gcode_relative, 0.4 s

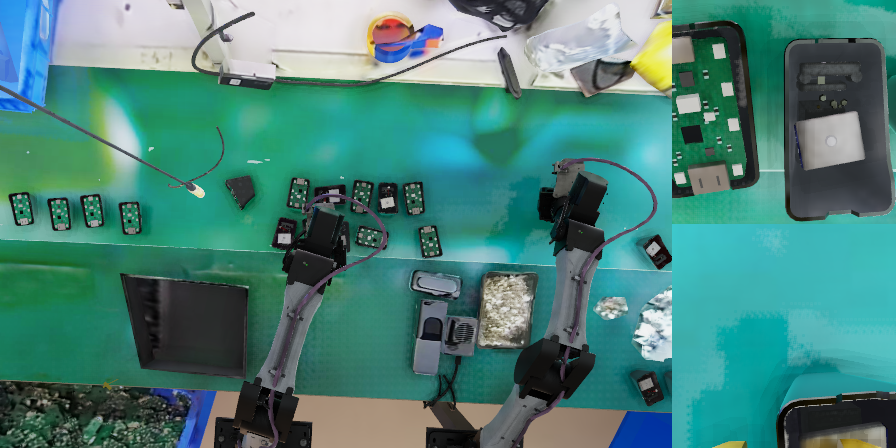R 558 -376 52, 45 -11 -89, -1 -99 12, 26. L 417 115 96, 19 -9 -98, 7 -99 11, 12. Camera 374 98 1489, 7 0 -100, 5 -100 1

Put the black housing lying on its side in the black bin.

T1 G91 G1 X-21.6 Y4.4 Z36.6 A-0.1 B0.1 C0.0 S26.2
T2 G91 G1 X1.9 Y-2.0 Z-15.3 A0.0 B0.0 C0.0 S12.3
